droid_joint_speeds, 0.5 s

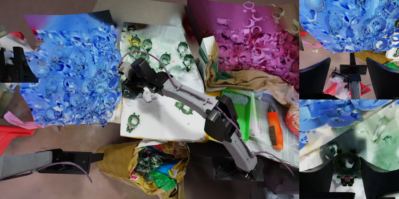R joints 51 146 126 -23 -12 -10, 382 115 54, 28 68 -67, 92 -39 -1, 57. L joints 11 86 110 -88 4 9, 276 448 311, 44 1 -90, 2 -100 0, 87. Camera 74 11 705, 34 1 -94, 3 -100 0

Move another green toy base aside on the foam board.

[0.00, 0.00, 0.29, -0.29, 0.01, -0.01, 0.52, 0.00, 0.00, 0.00, 0.00, 0.00, 0.00, 0.00]
